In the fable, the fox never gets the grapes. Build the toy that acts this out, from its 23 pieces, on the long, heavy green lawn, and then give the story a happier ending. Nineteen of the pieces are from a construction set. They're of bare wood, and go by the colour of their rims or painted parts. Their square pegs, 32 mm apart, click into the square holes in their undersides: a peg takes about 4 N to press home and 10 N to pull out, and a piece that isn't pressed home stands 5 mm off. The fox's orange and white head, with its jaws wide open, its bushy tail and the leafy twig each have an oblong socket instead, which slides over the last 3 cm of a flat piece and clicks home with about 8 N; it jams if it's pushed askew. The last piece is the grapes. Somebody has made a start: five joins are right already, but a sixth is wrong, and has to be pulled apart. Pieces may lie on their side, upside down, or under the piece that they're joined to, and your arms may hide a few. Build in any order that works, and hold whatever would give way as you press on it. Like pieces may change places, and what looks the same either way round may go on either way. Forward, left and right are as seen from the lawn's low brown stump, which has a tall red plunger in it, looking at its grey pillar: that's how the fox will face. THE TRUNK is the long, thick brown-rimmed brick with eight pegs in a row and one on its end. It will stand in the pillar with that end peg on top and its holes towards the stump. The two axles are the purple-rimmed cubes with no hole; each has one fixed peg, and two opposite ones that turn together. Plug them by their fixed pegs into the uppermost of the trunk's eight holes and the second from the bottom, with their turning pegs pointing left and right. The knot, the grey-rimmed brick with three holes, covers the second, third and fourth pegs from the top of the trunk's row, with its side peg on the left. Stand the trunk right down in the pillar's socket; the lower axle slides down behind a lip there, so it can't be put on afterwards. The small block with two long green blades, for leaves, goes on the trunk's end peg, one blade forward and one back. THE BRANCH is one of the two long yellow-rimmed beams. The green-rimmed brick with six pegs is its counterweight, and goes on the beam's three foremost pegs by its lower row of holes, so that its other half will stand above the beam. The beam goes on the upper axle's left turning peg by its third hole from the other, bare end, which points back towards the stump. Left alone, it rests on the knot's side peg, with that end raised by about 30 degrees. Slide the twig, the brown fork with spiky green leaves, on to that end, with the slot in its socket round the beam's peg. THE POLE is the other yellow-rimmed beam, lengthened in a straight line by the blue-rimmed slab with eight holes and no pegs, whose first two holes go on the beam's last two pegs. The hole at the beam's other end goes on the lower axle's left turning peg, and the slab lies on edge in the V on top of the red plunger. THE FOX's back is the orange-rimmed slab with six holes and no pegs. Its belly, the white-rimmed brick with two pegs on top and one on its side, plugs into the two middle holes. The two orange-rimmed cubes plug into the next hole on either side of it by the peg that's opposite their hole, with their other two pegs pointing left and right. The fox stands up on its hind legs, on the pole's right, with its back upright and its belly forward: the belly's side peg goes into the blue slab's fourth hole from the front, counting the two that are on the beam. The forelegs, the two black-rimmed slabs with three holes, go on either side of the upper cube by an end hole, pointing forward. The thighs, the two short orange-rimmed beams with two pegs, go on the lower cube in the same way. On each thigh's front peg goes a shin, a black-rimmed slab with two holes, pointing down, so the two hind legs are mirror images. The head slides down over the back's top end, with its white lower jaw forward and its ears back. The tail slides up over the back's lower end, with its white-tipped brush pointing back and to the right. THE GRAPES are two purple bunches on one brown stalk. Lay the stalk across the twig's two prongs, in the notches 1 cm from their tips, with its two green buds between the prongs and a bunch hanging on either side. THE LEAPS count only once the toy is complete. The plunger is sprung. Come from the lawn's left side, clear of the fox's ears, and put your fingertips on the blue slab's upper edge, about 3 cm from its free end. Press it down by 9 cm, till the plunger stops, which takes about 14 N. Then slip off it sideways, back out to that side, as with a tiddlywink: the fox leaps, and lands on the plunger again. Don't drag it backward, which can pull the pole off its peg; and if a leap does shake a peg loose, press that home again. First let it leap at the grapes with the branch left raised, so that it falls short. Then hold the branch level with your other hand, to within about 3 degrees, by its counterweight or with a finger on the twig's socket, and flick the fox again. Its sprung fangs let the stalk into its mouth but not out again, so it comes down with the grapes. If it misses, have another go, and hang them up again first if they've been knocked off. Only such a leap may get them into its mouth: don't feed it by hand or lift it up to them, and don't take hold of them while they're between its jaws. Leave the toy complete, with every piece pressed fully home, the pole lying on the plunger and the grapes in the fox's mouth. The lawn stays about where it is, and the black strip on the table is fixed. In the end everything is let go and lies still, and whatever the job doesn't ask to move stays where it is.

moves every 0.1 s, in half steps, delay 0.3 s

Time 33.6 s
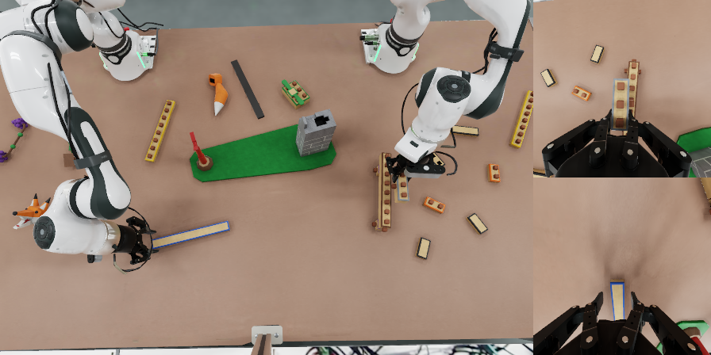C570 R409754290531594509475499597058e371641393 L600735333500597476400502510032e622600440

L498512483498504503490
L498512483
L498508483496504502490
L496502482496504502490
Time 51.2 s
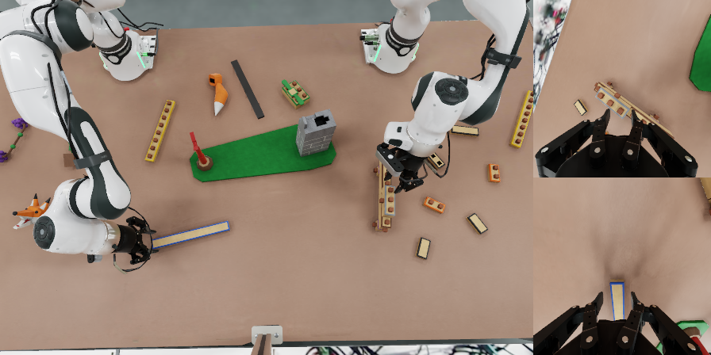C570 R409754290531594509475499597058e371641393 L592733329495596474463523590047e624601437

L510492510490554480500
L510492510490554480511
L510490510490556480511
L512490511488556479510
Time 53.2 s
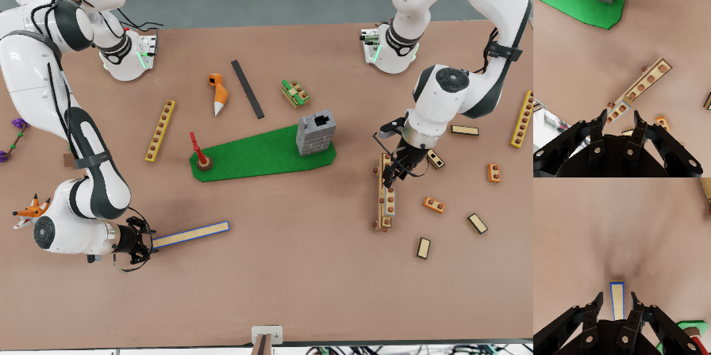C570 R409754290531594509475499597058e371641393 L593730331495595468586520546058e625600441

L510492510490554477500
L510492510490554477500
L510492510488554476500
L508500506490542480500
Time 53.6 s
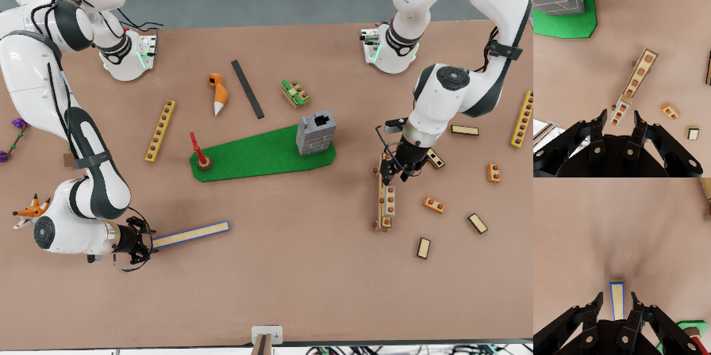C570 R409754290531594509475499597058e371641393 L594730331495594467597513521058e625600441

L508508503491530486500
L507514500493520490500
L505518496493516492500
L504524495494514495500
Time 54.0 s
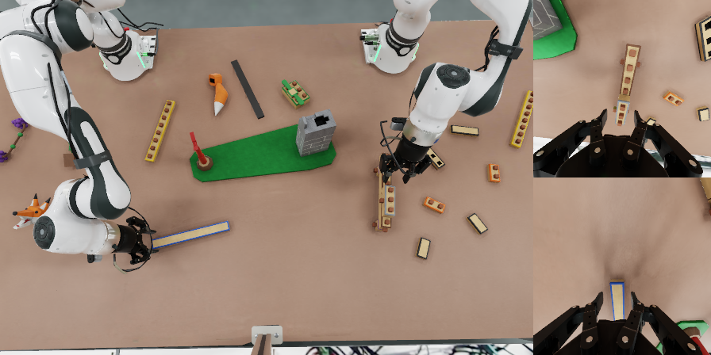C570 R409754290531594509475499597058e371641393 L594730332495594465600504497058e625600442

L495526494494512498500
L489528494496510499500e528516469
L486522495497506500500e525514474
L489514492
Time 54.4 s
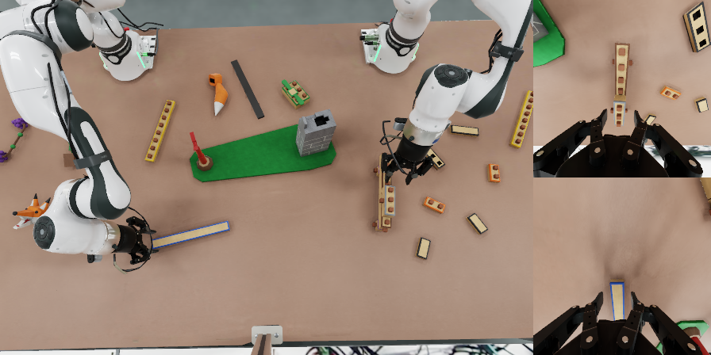C570 R409754290531594509475499597058e371641393 L596731331497593464599499488058e626600441

L490506490
L492504491
L492502491
L492502494
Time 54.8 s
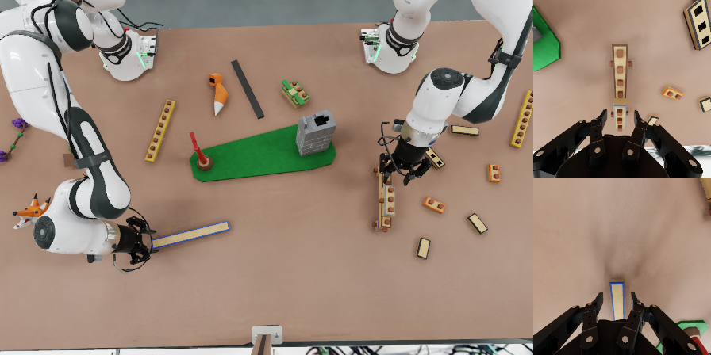C570 R409754290531594509475499597058e371641393 L596734332497593464599498485058e628601439

L492502494
L492502494
L493502492
L495502494
L495504494
L494504495
L494504495
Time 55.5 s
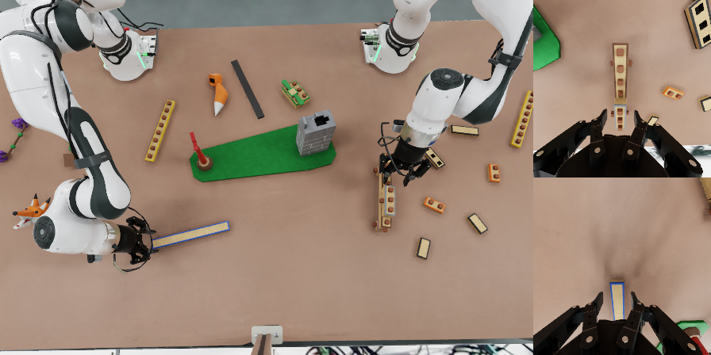C570 R409754290531594509475499597058e371641393 L596734331497593463599498485058e629601438

L494504495
L494502495
L494502495
L493512492
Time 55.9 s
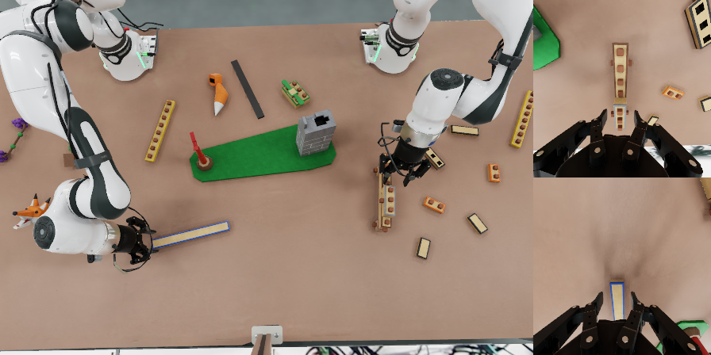C570 R409754290531594509475499597058e371641393 L596734331497593463599498486058e629601438

L494522488499502504500
L493536482
L493546480
L490544480
L484542481
L486534482
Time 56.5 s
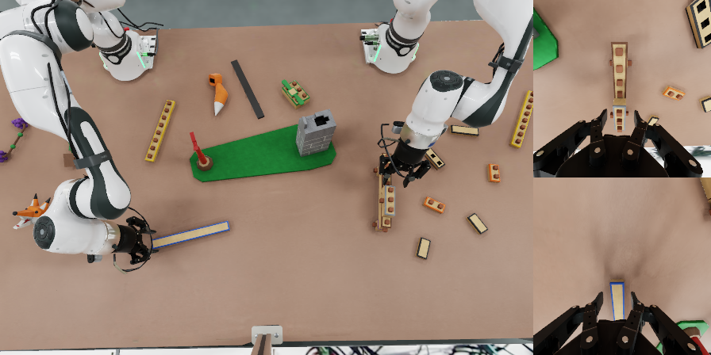C570 R408754290531594509475499597058e371641393 L596736331497593463599498485058e630602436

L488528483
L489524484
L490518487
L491518488
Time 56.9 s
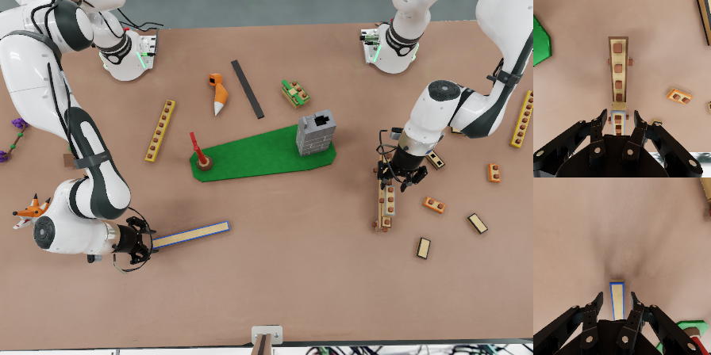C570 R408754290531594509475499597058e371641393 L596741329495593464599499485058e633605431

L491518488
L491518488
L490516490
L490512493
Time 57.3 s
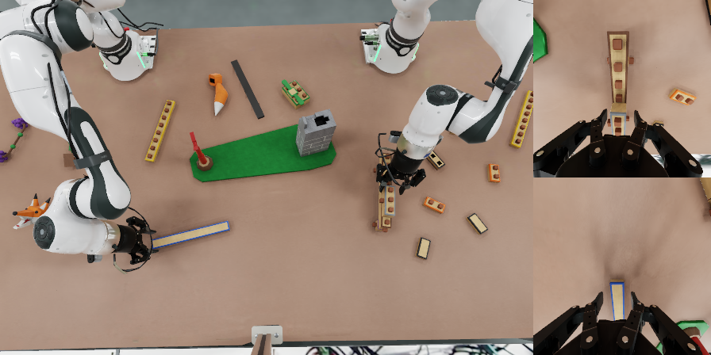C570 R408754290531594509475499597058e371641393 L596743328495593464599499485058e633607428

L491508496
L491506496
L494506495
L494506495
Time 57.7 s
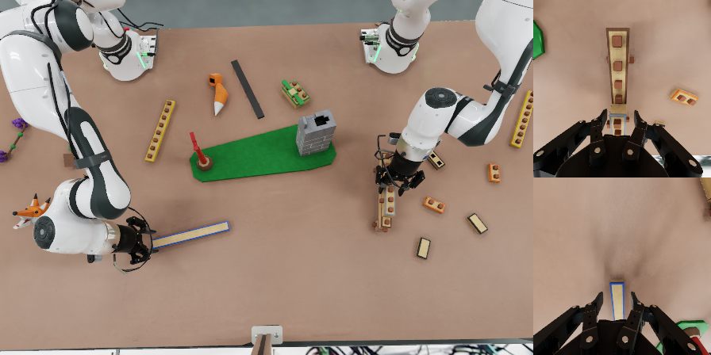C570 R408754290531594509475499597058e371641393 L595745327495593464599499485058e633608427

L494506495
L492506497
L492506497
L492506497
L492504497
L495504496
L495504496
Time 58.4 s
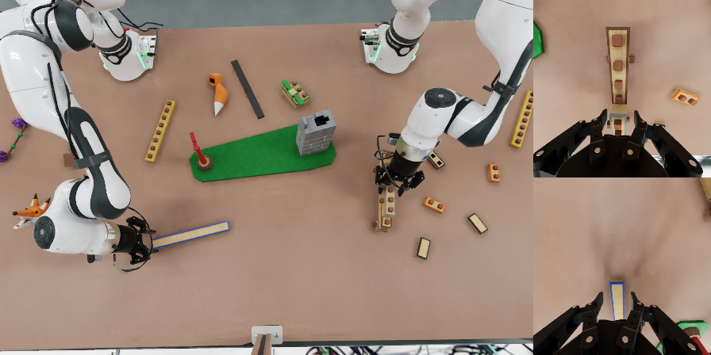C570 R408754290531594509475499597058e371641393 L595745327495593464599499485058e633608426

L497504498
L495504496
L496504499
L496502499
L497502498
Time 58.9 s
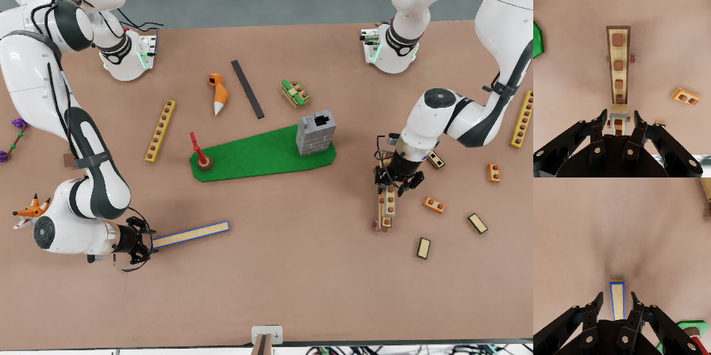C570 R408754290531594509475499597058e371641393 L595745327495593463599499485058e633608426

hold
hold
hold
hold
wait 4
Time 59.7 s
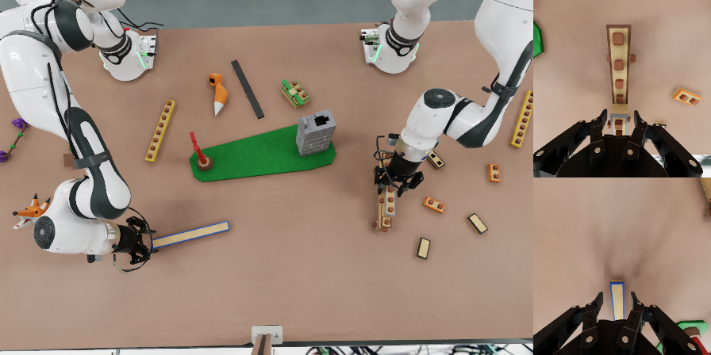C570 R408754290531594509475499597058e371641393 L595745326495593463599499485058e633609426

L500500500500500500460
L502498501500500500460
L502500501500500500460
L502500501500500500461
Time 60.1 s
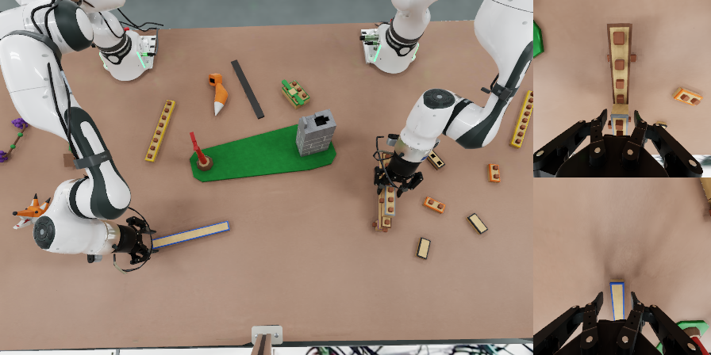C570 R408754290531594509475499597058e371641393 L594746326495593463599500485057e633609425

L502500501500500500468
L502500501500500500468
L502500501500500500468
hold
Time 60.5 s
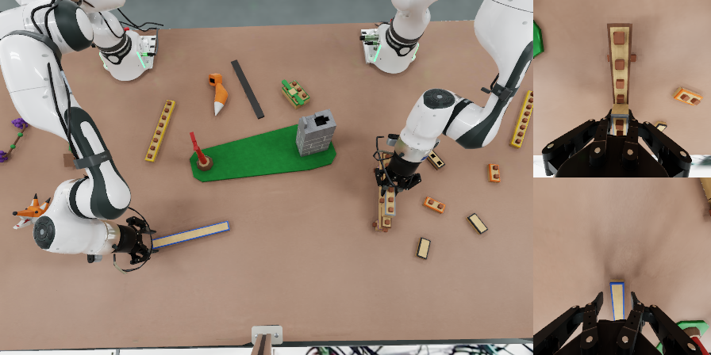C570 R408754290531594509475499597058e371641393 L594746326495593463599500485032e633609425

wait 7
L500480503500498500490
L500462503
L499440504503492500490
L500424507504488501490
L502418517511476498490
L501422528516466499490
L500432537520460500490
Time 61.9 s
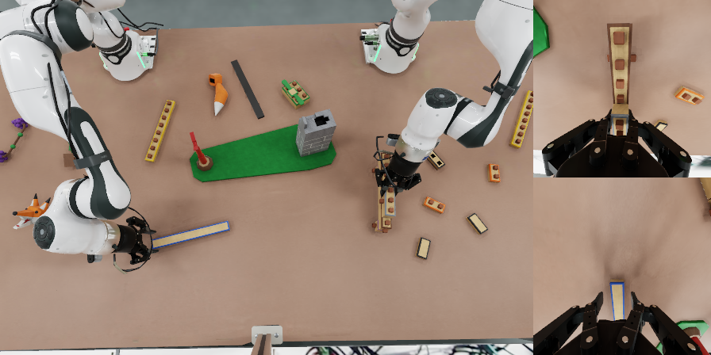C570 R408754290531594509475499597058e371641393 L593744325493593463599502486032e634609426

L495440541522456501490
L494446538523454502490
L492448534523450502490
L489448532524450505490
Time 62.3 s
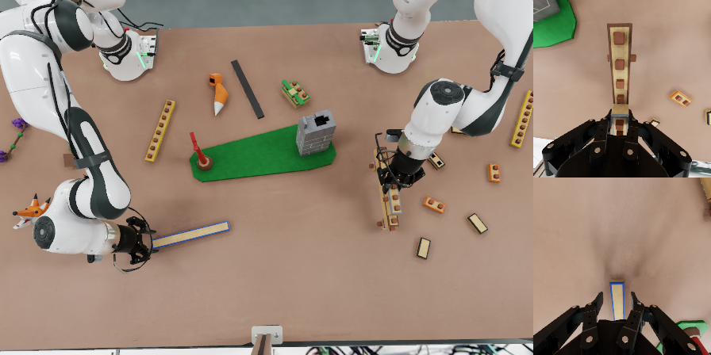C570 R408754290531594509475499597058e371641393 L592733326496595468600506505032e631604433

L486446529522448507490
L480446530522448507490
L477446530524448505490
L473446532525450506490
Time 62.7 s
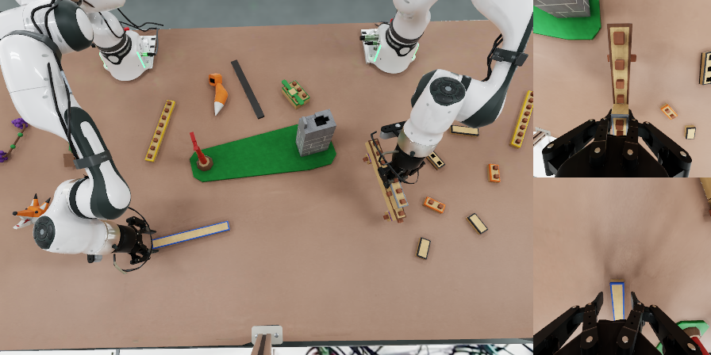C570 R408754290531594509475499597058e371641393 L591728329500598478595507530032e627601437

L469446534524450508490
L467446535524450508490
L467446535524450508490
L465446537526450509490
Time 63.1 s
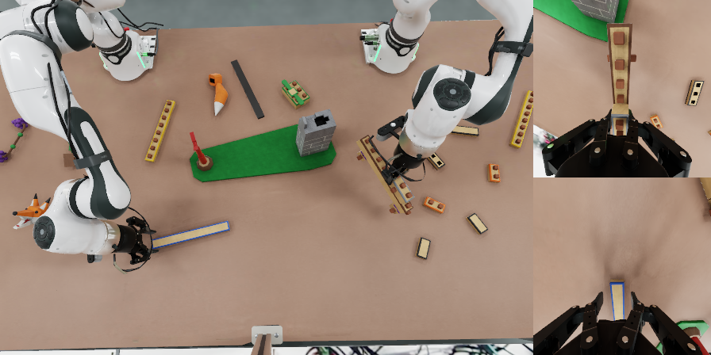C570 R408754290531594509475499597058e371641393 L590722332502599488584505555032e626601439

L463446537526452509490
L463446537527452510490
L461448536527452510490
L457450535527452510490
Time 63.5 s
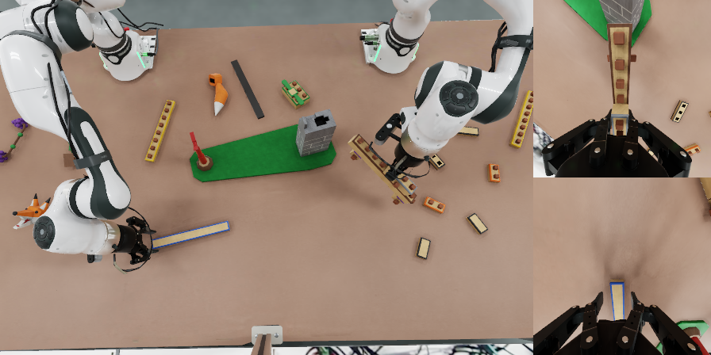C570 R408754290531594509475499597058e371641393 L588717334502600498566500575032e625601439

L455454534529452512490
L453458533529452514490
L452460531529452514490
L450464530531454516490
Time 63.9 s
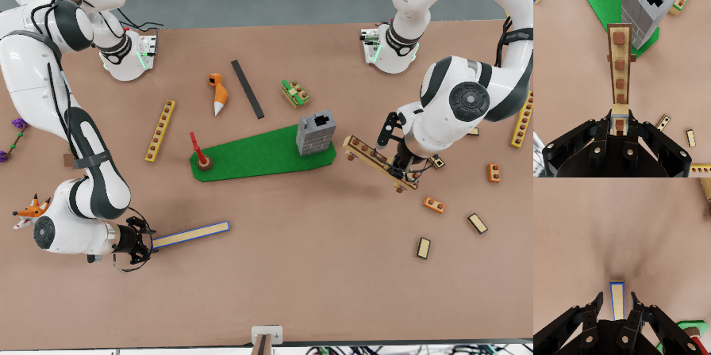C570 R408754290531594509475499597058e371641393 L587711337500600508544493590032e625601438

L450464530531454516490
L447464531531454516490
L447464531531454516490
L446462532532454514490
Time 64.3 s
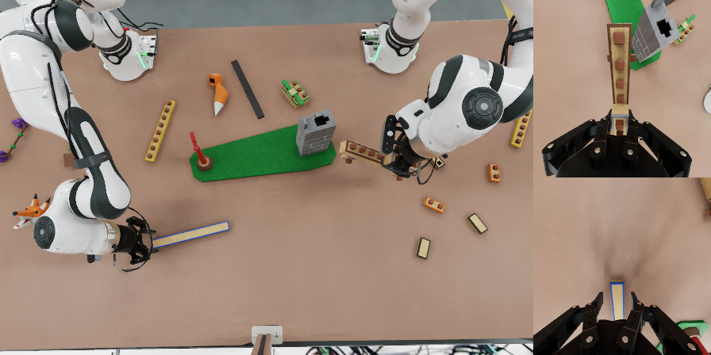C570 R408754290531594509475499597058e371641393 L585707340494598517519484597032e625602437

L446460532532456514490
L446458532534456515490
L446456532532456517490
L446456532532456517490
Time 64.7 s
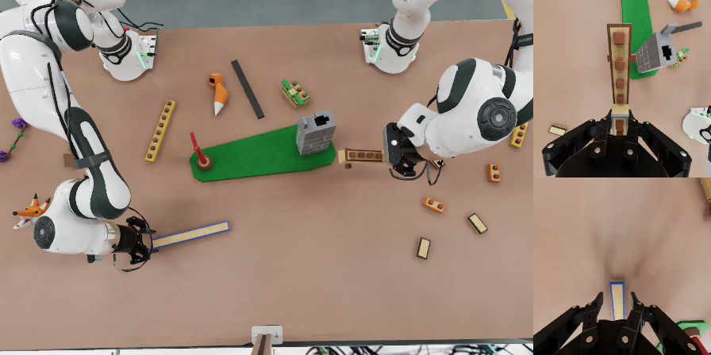C570 R408754290531594509475499597058e371641393 L582704342486596526494473596032e627603434

L446454532532456517490
L446454532535456516490
L446452532535458516490
L446450532535458516490
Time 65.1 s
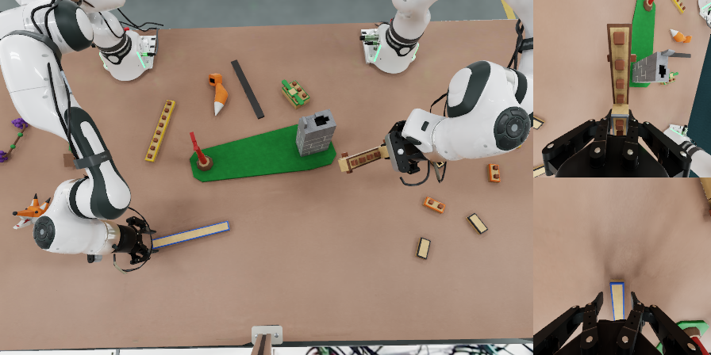C570 R408754290531594509475499597058e371641393 L580701345477591533471461587032e628604433

L447448531534458518490
L454454525527472518490
L462460521518486516490
L465464517511496516490
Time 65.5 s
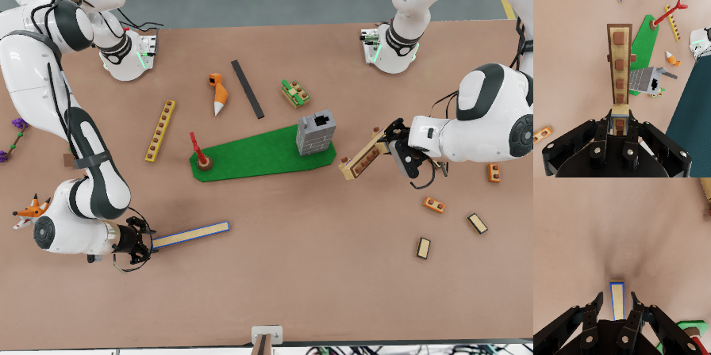C570 R408754290531594509475499597058e371641393 L576699347466586539452449571032e629604432

L464466515508500516490
L464466515508500516490
L465466517506502515490
L465466517506502515490
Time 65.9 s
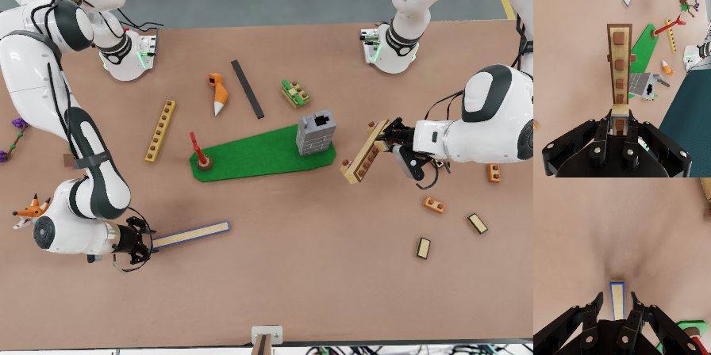C570 R408754290531594509475499597058e371641393 L575698348462583540446445563032e629604432

L465466517506502515490
L465466517506502515490
L465466517506502515490
L465466517506502515490
L465466517506502515490
L470470513505502514490
L480480507503504510490
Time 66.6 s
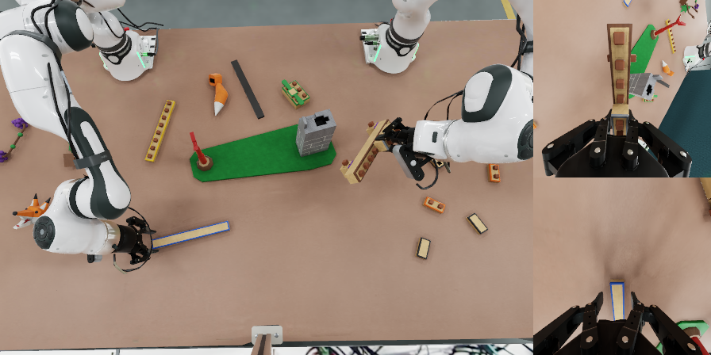C570 R408754290531594509475499597058e371641393 L575697348461583540446444562032e629604432

L489488504501504506490
L495494504
L496496502
L496496502
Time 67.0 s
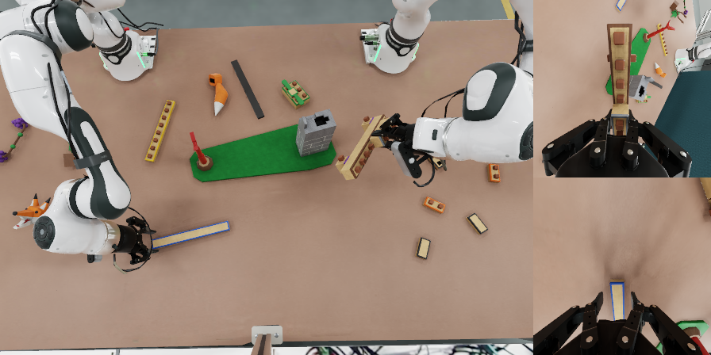C570 R408754290531594509475499597058e371641393 L572694350458580543448440561032e629604432

L496496502
L496496502
L496498502
L496498502
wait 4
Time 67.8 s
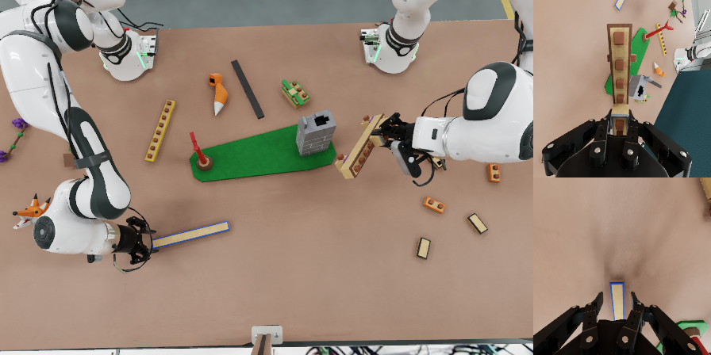C570 R408754290531594509475499597058e371641393 L571693350457580543449440561032e629604432

L494494505509486504490
L487486510519474504490
L486484515528462503490
L487484518532456501490
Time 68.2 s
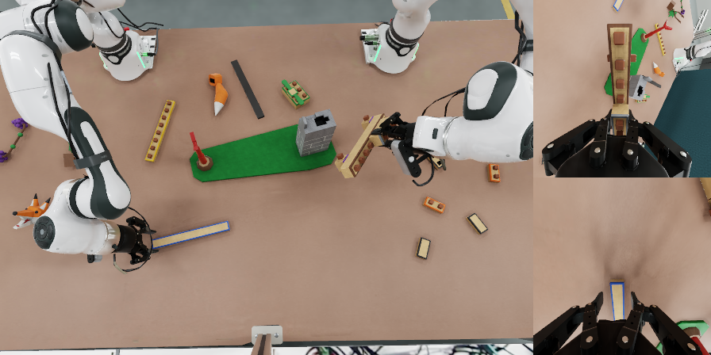C570 R408754290531594509475499597058e371641393 L571693350456579543450439561032e629604432

L486486519536454499490
L485488524536454499490
L488488526537454497490
L488488529537456497490
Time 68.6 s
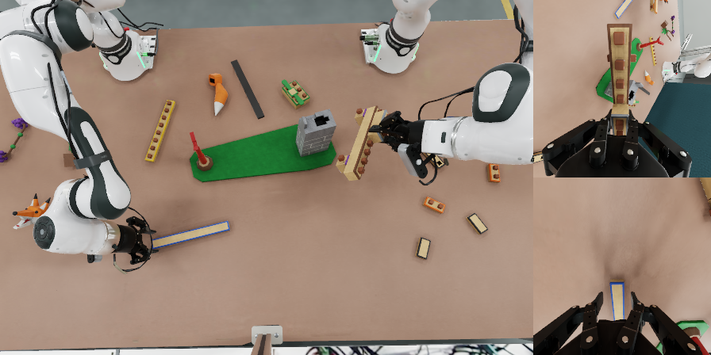C570 R408754290531594509475499597058e371641393 L569689351447572544445431548032e630604433

L492486531537456497490
L492484531538456496490
L492484534540456497490
L492484534540456497490
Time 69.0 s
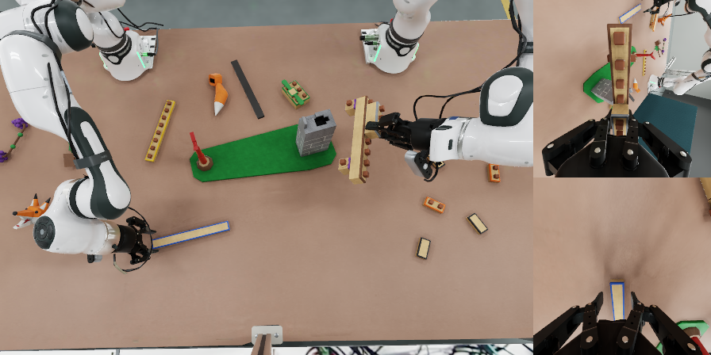C570 R408754290531594509475499597058e371641393 L565686353433560544441421519032e632604433

L491486536541458498490
L493488537541458498490
L493488537543460499490
L493488537542460501490
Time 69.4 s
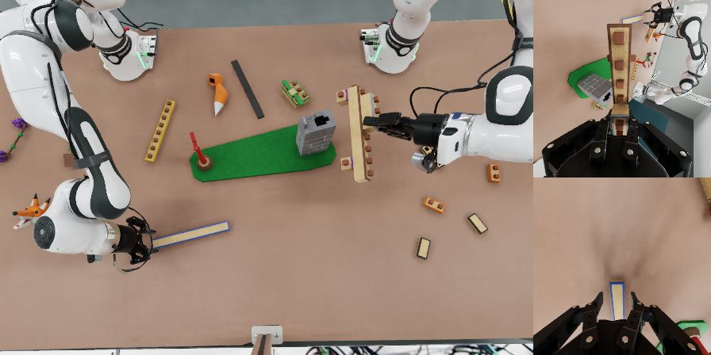C570 R408754290531594509475499597058e371641393 L562681355423548541444418491032e631602436

L491488536543460502490
L491488536545460503490
L491490536545462503490
L491492536545464506490
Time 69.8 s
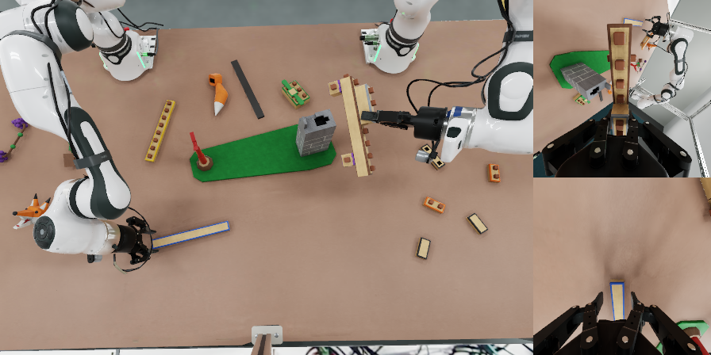C570 R408754290531594509475499597058e371641393 L559677357413535535453419465032e630600440

L491496536547464507490
L491498538546466509490
L491502538547466510490
L491504538546468512490
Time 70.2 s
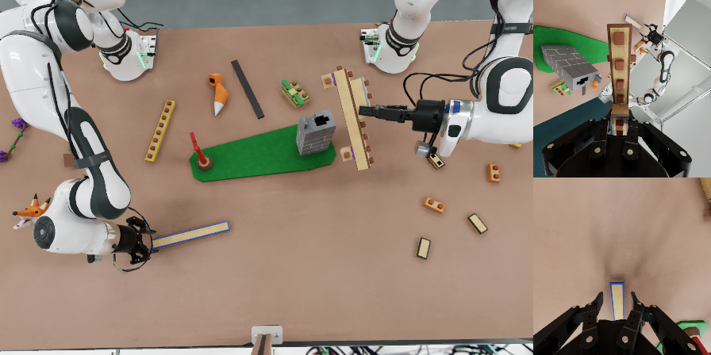C570 R408754290531594509475499597058e371641393 L556674360406521526467426442032e627598445

L491504538548470513490
L491504538548470516490
L490504537547472517490
L491504538548474519490
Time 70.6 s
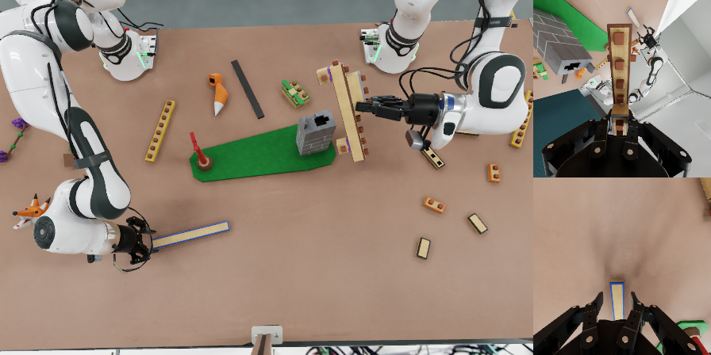C570 R408754290531594509475499597058e371641393 L553672362401506515484437424032e624597449

L490506540547476520490
L486506542546478522490
L482506541545480523490
L479506544545482526490
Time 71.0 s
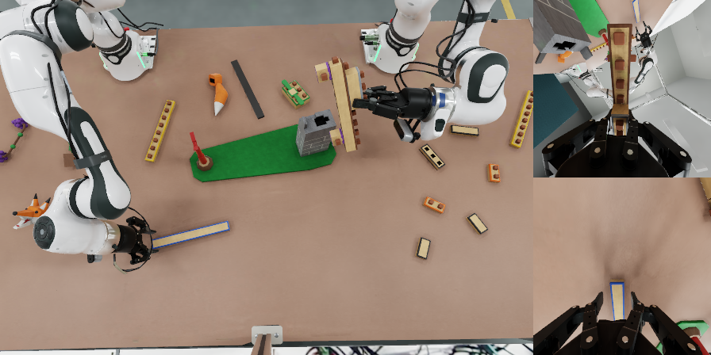C570 R408754290531594509475499597058e371641393 L551670365400490502503454411032e621596452

L479508544544484528490
L478510546543486529490
L483522542535490523490
L486530539530494517490
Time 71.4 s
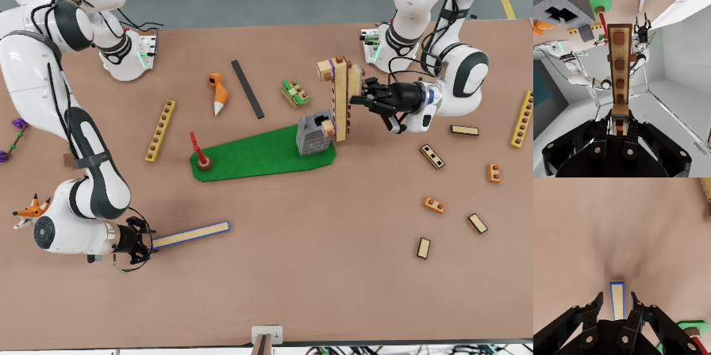C570 R408754290531594509475499597058e371641393 L549669367404474488519474405032e619596454

L490532530522498511490
L493530522518500509490
L494530518515500506490
L492532517514500505490
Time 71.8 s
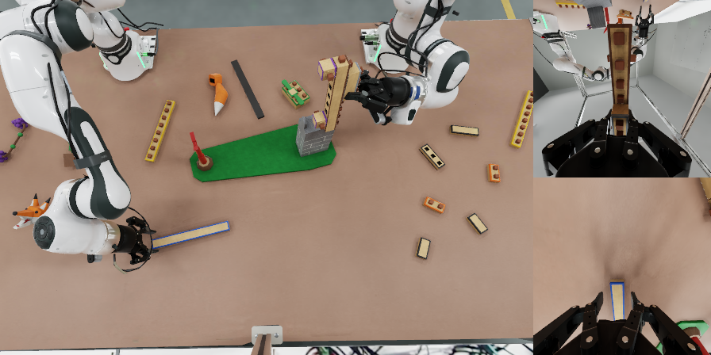C570 R408754290531594509475499597058e371641393 L547670371409465478527490404032e619596453

L491534518511500506490
L490532520509500504490
L490528520507502500490
L490524520506502499490
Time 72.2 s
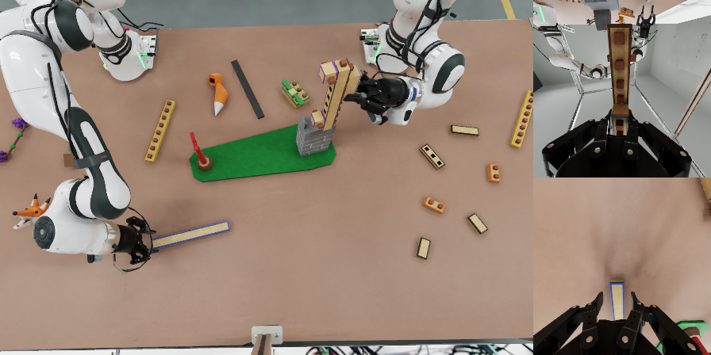C570 R408754290531594509475499597058e371641393 L547672371411462475528495404032e621597451

L490520520
L490518520
L490518520
L490518520504504498490
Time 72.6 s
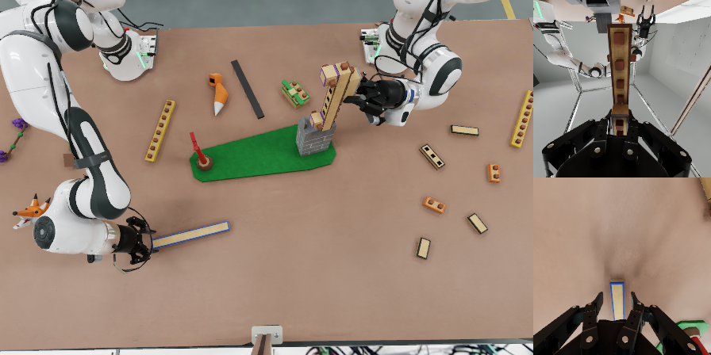C570 R408754290531594509475499597058e371641393 L547674371412461474529497404032e623598448

L490518520
L493518520
L493518520
L494516518
L494516518
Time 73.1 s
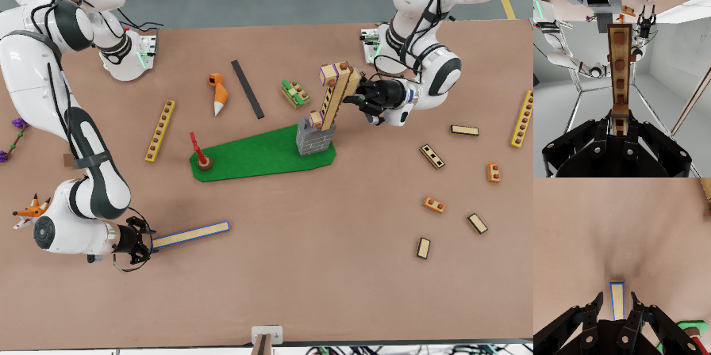C570 R408754290531594509475499597058e371641393 L546674371412461474529498404032e623598447

L494516518
L494516518
L494516518
L494516518
L498512513
L500510507
L500506503
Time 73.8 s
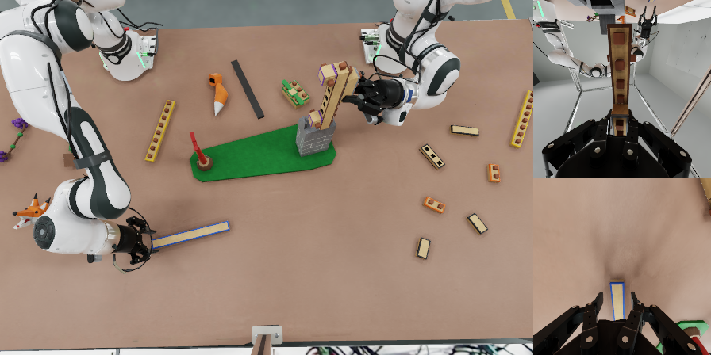C570 R408754290531594509475499597058e371641393 L546675372412461474528499404032e623598447

L500506503
L500506503
L500506503
L500506503
L500506503
L500506503
L500504503
hold
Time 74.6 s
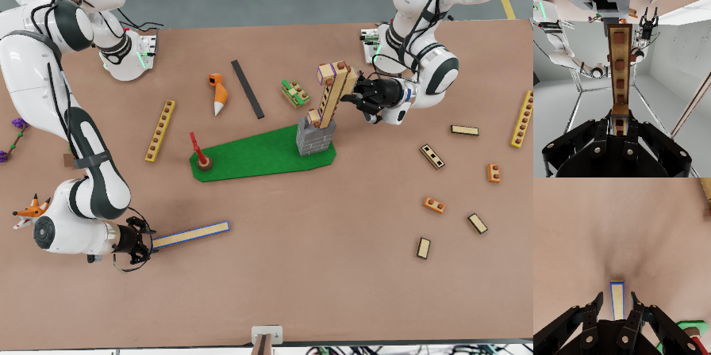C570 R408754290531594509475499597058e371641393 L545675373411461474528499404032e623598447

hold
hold
hold
hold
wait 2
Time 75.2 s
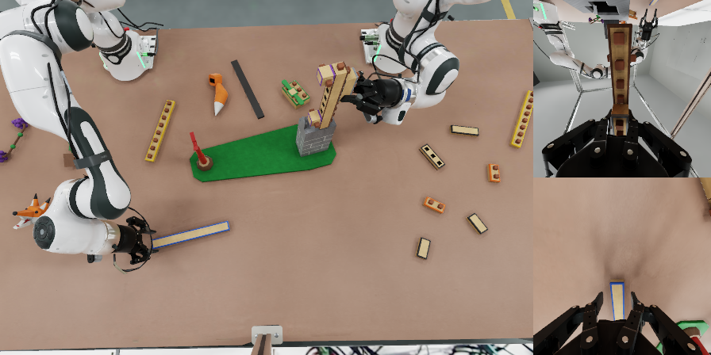C570 R408754290531594509475499597058e371641393 L546676373411462474528499404032e623598447

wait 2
L500502507
L498504513
L498504513
L497506518
L496504519
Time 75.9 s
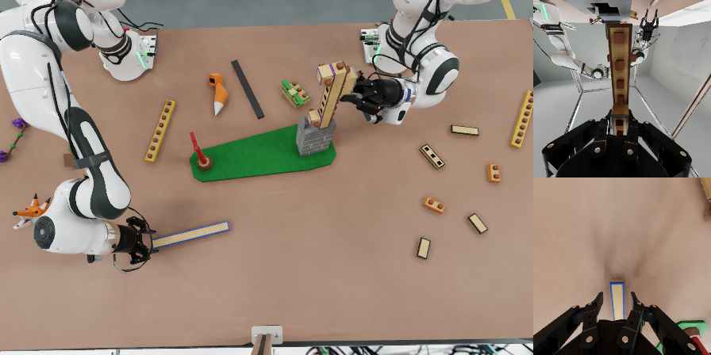C570 R408754290531594509475499597058e371641393 L545676374411462475528499404032e623598447

L494504521
L496502522
L496502522
L497498518
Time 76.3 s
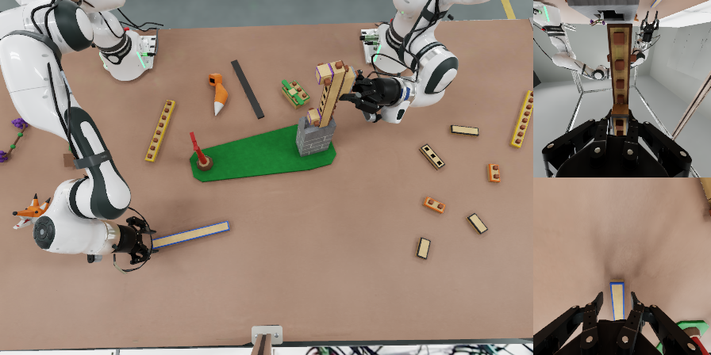C570 R408754290531594509475499597058e371641393 L545678376411463475528499404032e623598447

L498496513
L498492509
L500492507
L498492506
